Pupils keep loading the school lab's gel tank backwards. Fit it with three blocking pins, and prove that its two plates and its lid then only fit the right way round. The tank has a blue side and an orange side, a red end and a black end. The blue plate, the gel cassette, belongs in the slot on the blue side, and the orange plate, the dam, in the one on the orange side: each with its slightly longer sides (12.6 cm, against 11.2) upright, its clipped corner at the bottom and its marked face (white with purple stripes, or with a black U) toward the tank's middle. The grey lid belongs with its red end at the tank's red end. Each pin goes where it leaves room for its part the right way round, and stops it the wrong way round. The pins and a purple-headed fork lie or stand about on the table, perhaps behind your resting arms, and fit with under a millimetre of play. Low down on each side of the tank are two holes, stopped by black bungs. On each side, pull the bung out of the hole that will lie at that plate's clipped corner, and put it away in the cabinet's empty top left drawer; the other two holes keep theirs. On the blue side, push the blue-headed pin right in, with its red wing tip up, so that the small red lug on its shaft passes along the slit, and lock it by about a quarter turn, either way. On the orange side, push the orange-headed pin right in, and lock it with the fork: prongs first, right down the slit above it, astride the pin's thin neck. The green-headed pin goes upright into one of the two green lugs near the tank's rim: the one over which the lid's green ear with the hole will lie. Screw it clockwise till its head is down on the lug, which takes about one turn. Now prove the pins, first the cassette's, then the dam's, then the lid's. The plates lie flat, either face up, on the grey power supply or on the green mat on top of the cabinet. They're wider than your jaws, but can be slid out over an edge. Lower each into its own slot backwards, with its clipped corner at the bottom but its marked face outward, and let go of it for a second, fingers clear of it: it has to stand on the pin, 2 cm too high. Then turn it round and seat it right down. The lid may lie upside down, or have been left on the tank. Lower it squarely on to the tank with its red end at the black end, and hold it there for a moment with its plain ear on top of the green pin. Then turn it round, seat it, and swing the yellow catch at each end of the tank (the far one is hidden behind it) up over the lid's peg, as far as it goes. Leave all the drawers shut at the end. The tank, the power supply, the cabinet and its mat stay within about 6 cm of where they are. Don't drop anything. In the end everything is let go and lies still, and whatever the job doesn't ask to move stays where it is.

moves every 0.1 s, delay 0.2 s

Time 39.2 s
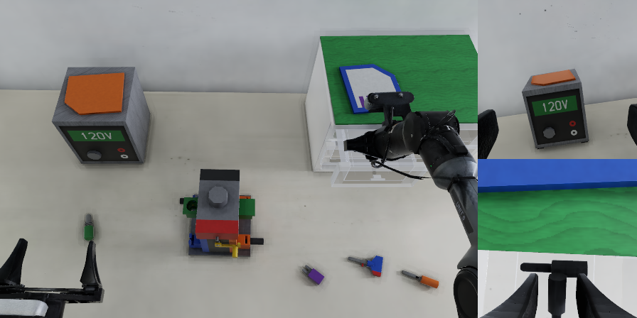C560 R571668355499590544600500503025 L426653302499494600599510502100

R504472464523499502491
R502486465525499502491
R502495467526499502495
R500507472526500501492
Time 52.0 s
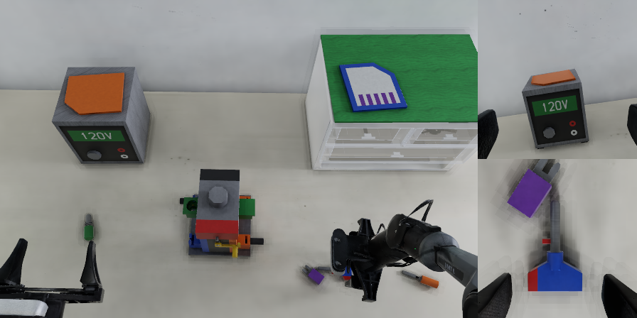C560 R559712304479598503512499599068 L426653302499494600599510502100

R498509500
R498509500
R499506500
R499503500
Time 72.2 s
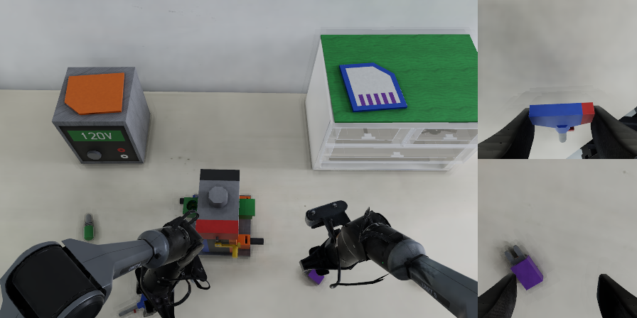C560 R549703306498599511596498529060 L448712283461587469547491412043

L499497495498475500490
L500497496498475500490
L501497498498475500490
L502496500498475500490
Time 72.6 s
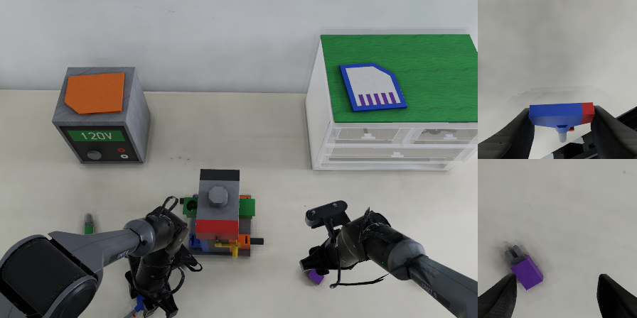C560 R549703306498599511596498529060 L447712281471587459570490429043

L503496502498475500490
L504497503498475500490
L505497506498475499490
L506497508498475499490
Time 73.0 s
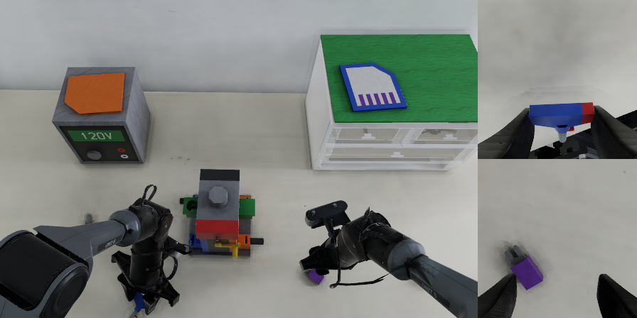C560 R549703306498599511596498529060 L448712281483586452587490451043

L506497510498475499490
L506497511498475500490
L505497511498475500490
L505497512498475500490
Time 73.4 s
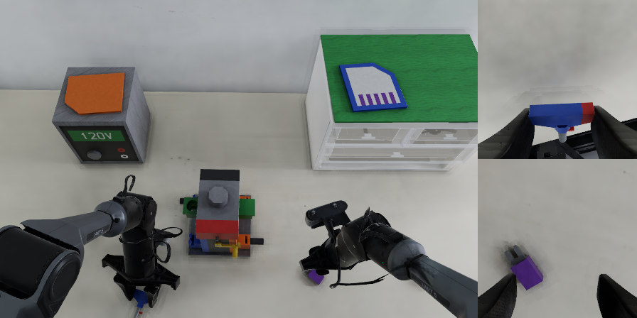C560 R549703306498599511596498529060 L449713284496586448597490477043

L505496512498475499490
L505496513498475499490
L504497514498475499490
L504497515498476499490
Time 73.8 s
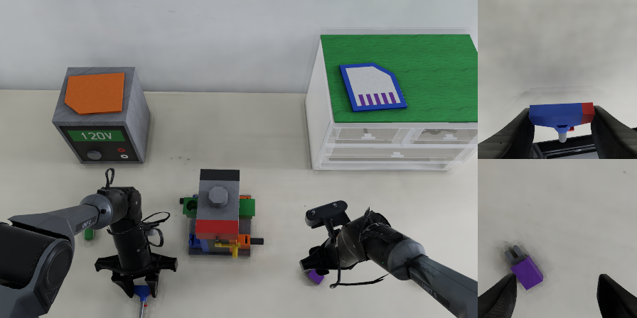C560 R549703306498599511596498529060 L450712287510585448599491505043

L503497516498476500490
L503497518499475500490
L503497519499475500490
L503498519499475499490
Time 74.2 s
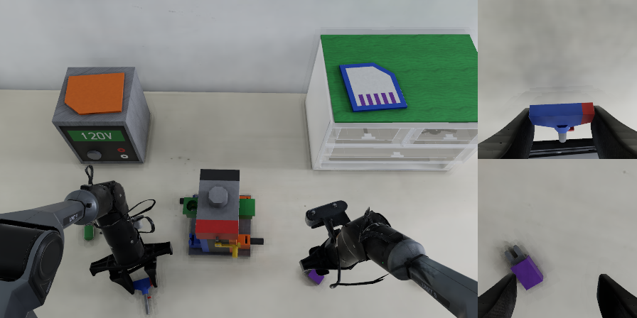C560 R549703306498599511596498529060 L451712290523583450595493532043

L503498520499475499490
L502497520499475500490
L501497521499475500490
L501497522500475500490
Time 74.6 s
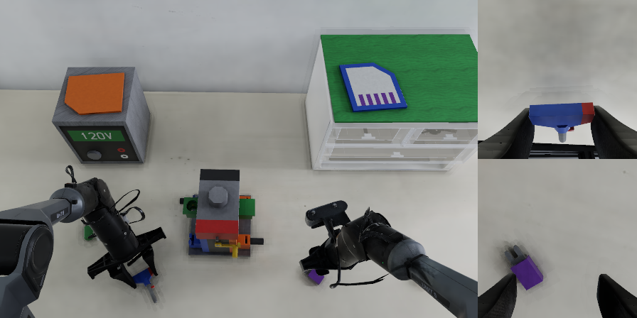C560 R549703306498599511596498529060 L452712295534583455584495554043

L501497522500475500490
L500497522500475500490
L500496521499475499490
L500496520499474499490
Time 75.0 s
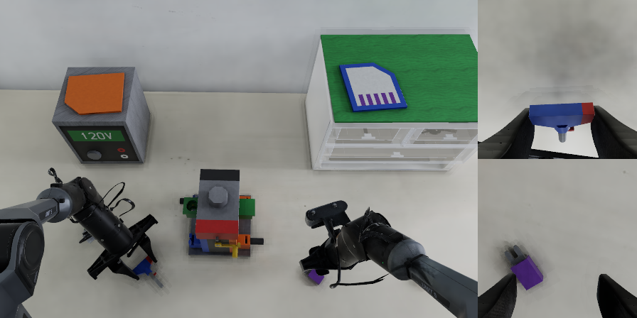C560 R549703306498599511596498529060 L452712302544583466564497577043

L500496520499474499490
L500495519499475500490
L500495520499475500490
L501494521499475500490
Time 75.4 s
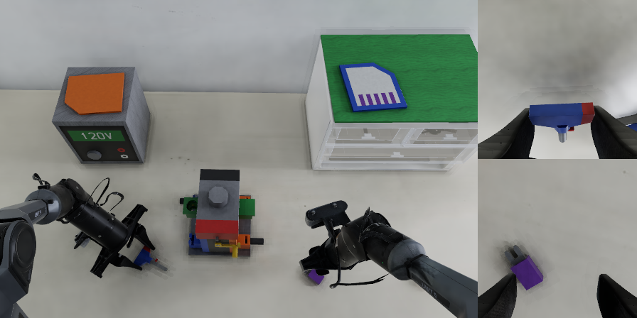C560 R549703306498599511596498529060 L452712308552582477540500591043

L503494520499475499490
L505494519499478499490
L505495515500483499490
L507495511500488499490
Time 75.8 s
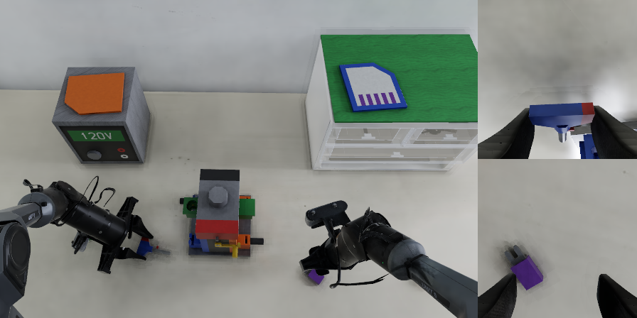C560 R549703306498599511596498529060 L452712313555583488518503598043

L509495508501493499490
L510495507501495499490
L512495506501496499490
L512495505501496499490
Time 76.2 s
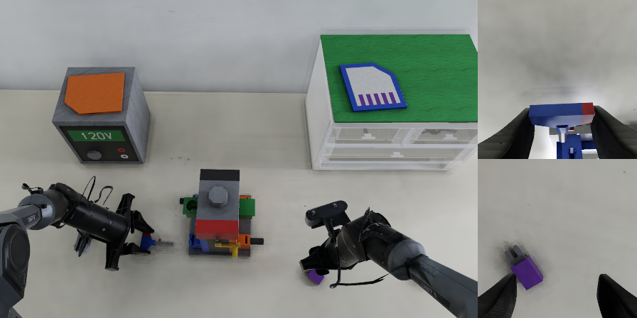C560 R549703306498599511596498529060 L454712317556582494505504600043

L509495504501497499490
L506495504
L504495503
L503495503
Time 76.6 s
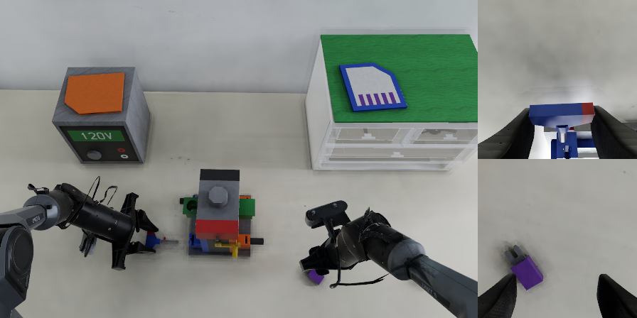C560 R549703306498599511596498529060 L456712317556582495502505600043

L503495503
L503495503
L503496503
L502498502
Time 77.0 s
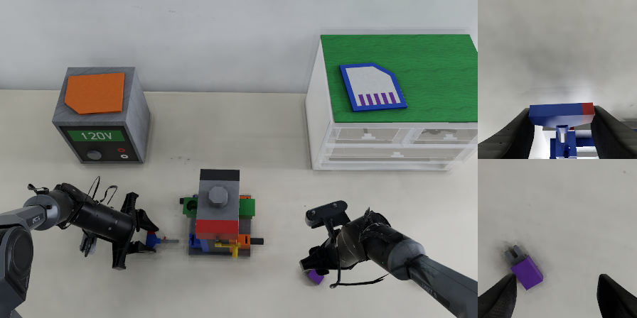C560 R549703306498599511596498529060 L456711318557582496502504600043

hold
hold
hold
L503500501
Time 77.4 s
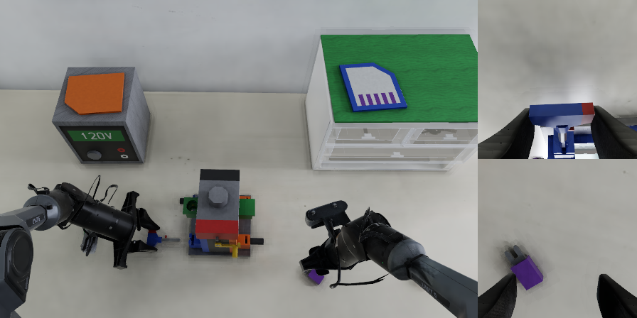C560 R549703306498599511596498529060 L457711318557582496501504600043

L506500501
L506500501
L506500502
L507500502
L506500502
L504500502
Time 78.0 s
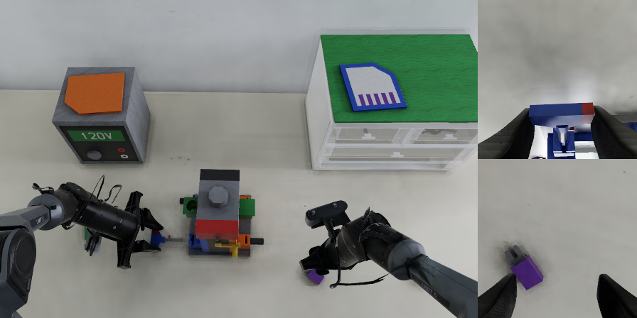C560 R549703306498599511596498529060 L460711318557582496502504600043

L501500502
hold
hold
hold
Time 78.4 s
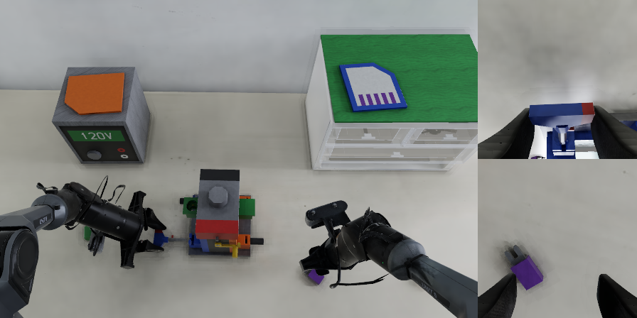C560 R549703306498599511596498529060 L461711318557582496502504600043

hold
L502500501
L504500501
L506500501
L507500501
L508500500
L508500500
L508500500
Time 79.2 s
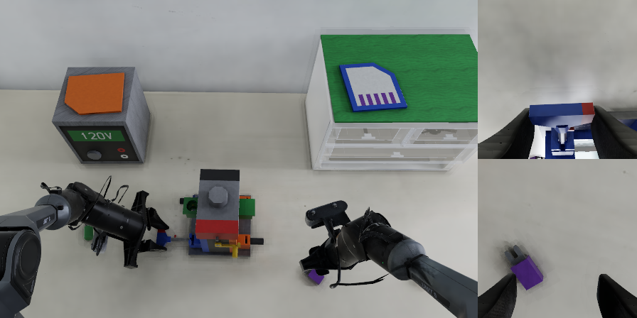C560 R549703306498599511596498529060 L463711318557582496502504600043

L509500500
L507500500
L507500500
L507500500
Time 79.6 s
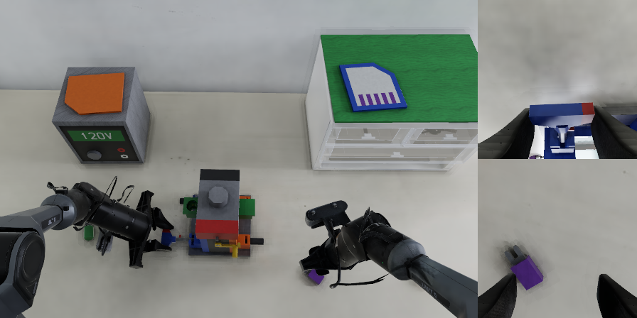C560 R549703306498599511596498529060 L465711318557582496502503600043

L506500500
L507500500
L508500500
L507500500
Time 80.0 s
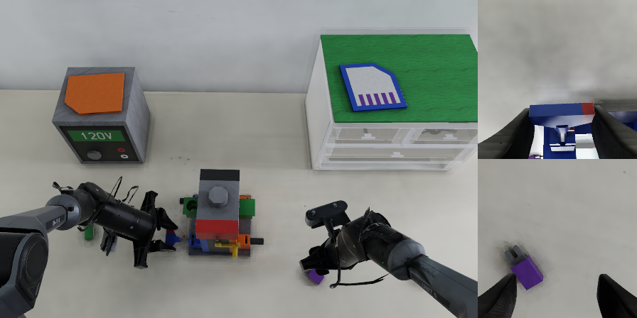C560 R549703306498599511596498529060 L468711318557582496501504600043

L504500501
hold
hold
hold
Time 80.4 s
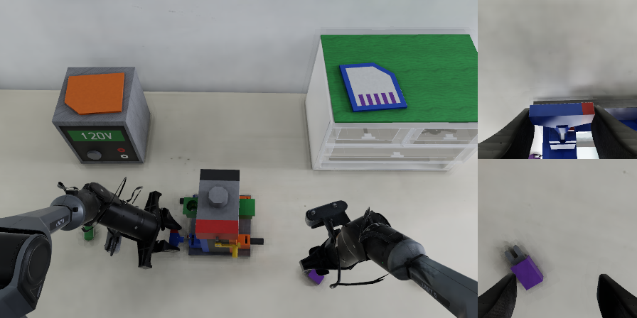C560 R549703306498599511596498529060 L469710318557582496501504600043

L500500501501500500516
L500500501501500500516
L500500500501501500513
hold
hold
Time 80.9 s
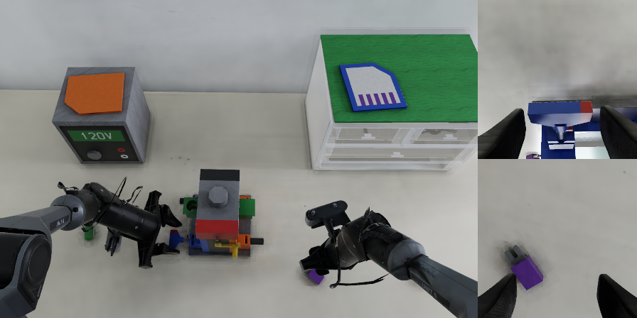C560 R549703306498599511596498529060 L469710318557582497501503600058

hold
hold
L495495501
L490490502
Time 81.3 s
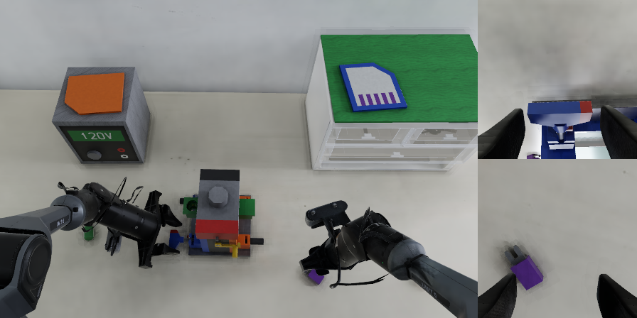C560 R549703306498599511596498529060 L469711318557582497501503600058

L488488505
L489489507
L493496508
L496502507
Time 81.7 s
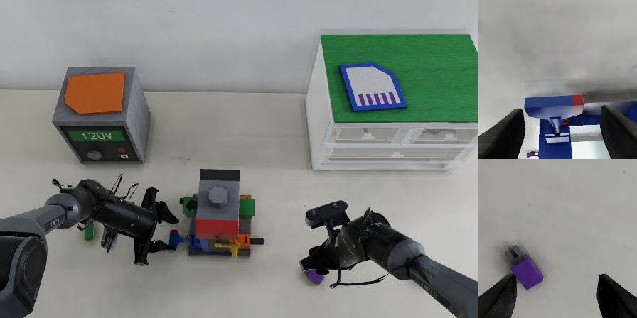C560 R549703306498599511596498529060 L467708320557582498502501600058

L497510506
L497516506
L497516509
L497514513
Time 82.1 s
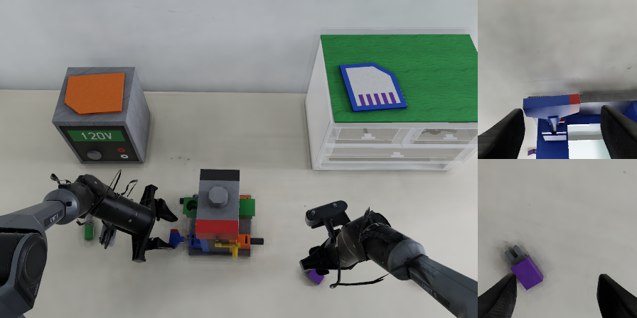C560 R549703306498599511596498529060 L467709320557582494504504600058

L496509512502497501500
L496505511502497501500
L496501506502497501489
L497500501502497501489
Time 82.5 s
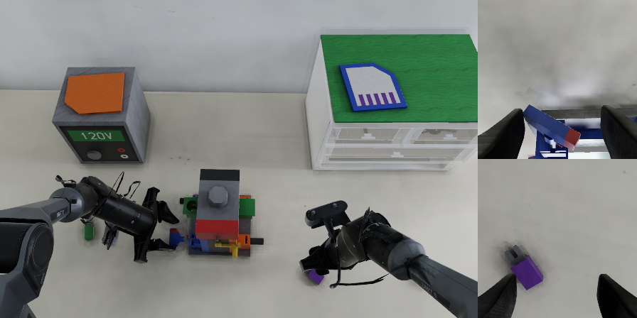C560 R549703306498599511596498529060 L467712321557582494505505600059

L496499500502497501494
L497499502502497501500
L497499500502498501488
L497498498502498500488
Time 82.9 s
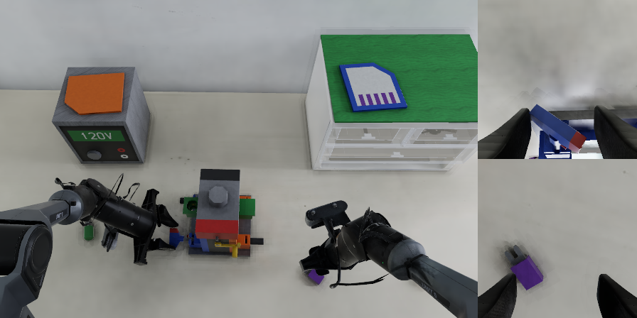C560 R549703306498599511596498529060 L467712320557582495503504600048

L497497497502498500494
L497497498
L498498498
L498500499
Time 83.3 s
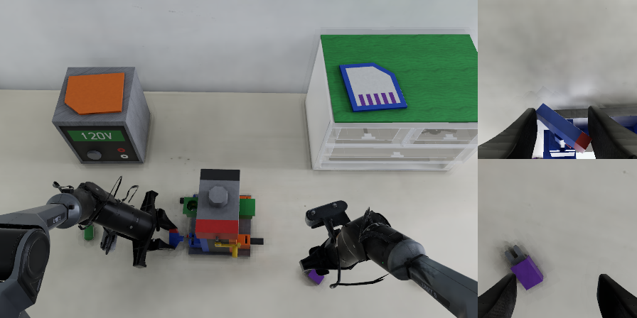C560 R549703306498599511596498529060 L467712319557582496504502600039

L498500500
L498500500
L498500499499499500463
L498500500499499500463
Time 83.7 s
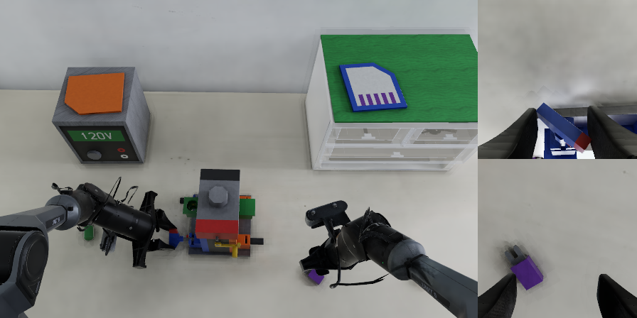C560 R549703306498599511596498529060 L466711318557582497503502600038

L498500500500499500465
L499500499500500500475
L500500499500500500493
L500500499499500500493
